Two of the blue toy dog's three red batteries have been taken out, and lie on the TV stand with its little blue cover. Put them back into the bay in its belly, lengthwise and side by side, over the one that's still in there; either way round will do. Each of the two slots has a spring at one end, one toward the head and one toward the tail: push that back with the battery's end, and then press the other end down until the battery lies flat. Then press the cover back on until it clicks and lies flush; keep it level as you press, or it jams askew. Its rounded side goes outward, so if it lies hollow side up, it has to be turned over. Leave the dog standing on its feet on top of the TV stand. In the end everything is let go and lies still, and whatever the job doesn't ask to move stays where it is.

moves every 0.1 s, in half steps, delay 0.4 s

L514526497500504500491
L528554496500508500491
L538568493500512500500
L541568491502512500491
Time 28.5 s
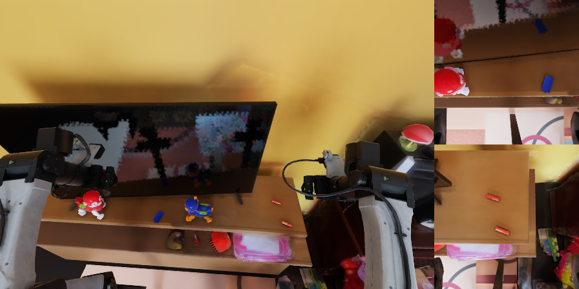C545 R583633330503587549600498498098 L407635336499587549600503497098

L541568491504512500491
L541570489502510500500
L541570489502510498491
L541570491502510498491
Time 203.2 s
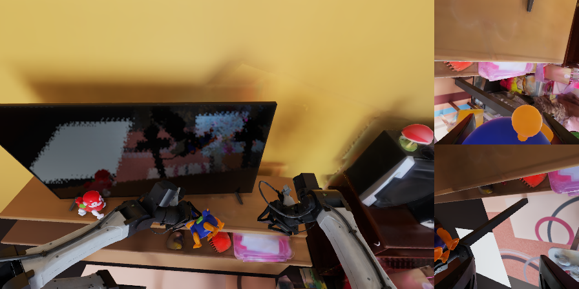C545 R543663315444582513578558474049 L484674321563573525574433509051

L448542556552478552490
L444548556550476554490
L442550554550476556490
L440552555548474559490
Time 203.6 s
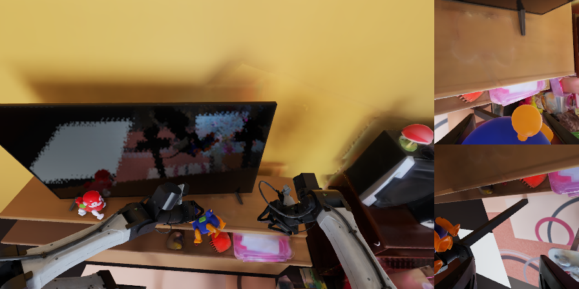C545 R543663315444582513578558474049 L486671328557570544581443487051

L438556555547470561490
L438556555547468561490
L436554555547464561490
L432552553547462561490
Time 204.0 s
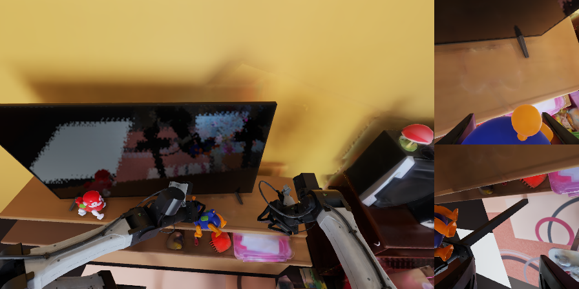C545 R543663315444582513577558474049 L486670332551563558586455474051

L430550551545460563490
L427548549543458563490
L427548547543454563490
L425548546541450563490
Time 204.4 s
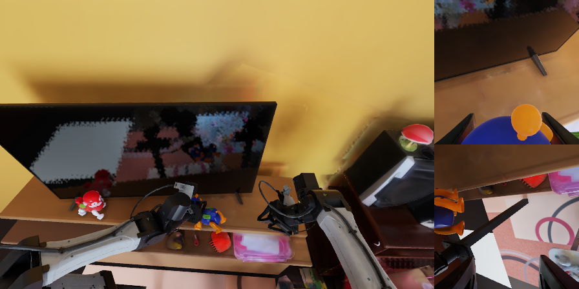C545 R543663315444582513577558474049 L486672339540553575592478467051

L423562540530452556490
L422568532521456547490
L426564524515462537490
L427562513510464533490
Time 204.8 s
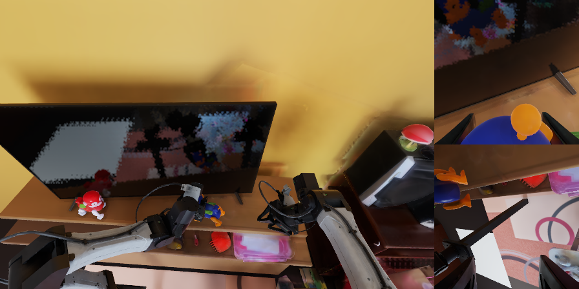C545 R543663315444582513577558474049 L487673345526542587596501471051

L428560507508466527490
L430556503506468526490
L430556503504468524490
L432552503504468522490
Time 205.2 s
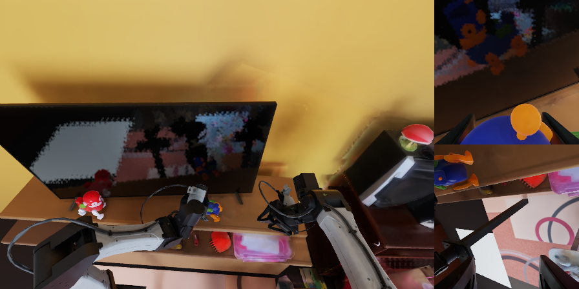C545 R543663315444582513577558474049 L486678349519537591596512476051

L432552503505468520490
L432554501505468520490
L432552501504468522490
L430548501504468522490
